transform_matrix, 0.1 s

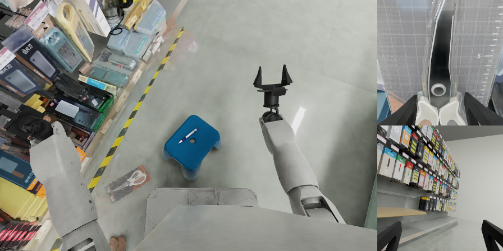R 642 -272 526, 84 8 54, 0 -99 15, 89. L 422 702 526, 38 88 -29, 92 -40 0, 51. Base. Camera 164 61 1156, 34 0 -94, 1 -100 0
right matrix: -0.547 0.002 0.837 0.642 0.120 -0.989 0.081 -0.272 0.828 0.145 0.541 0.526; gripper: 0.089
left matrix: 0.119 0.917 0.381 0.422 0.263 -0.399 0.878 0.702 0.957 -0.004 -0.289 0.526; gripper: 0.051
base: 0.000 0.000 0.000

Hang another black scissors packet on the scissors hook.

right matrix: -0.548 0.003 0.836 0.642 0.120 -0.989 0.083 -0.272 0.828 0.146 0.542 0.526
left matrix: 0.118 0.917 0.380 0.423 0.266 -0.398 0.878 0.710 0.957 -0.002 -0.291 0.524; gripper: 0.036
